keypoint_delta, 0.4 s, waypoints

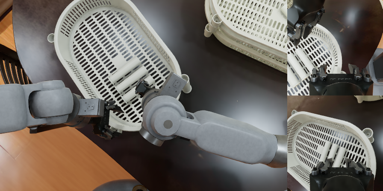R 13 1023 272, -10 88 47, 82 33 -46, 36. L -64 1039 165, 49 87 -1, -5 2 -100, 61. Camera 1194, 0 97 23, 100 0 0

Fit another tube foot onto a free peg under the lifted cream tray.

R450524541522531456509515419 L472521496479505484530488481
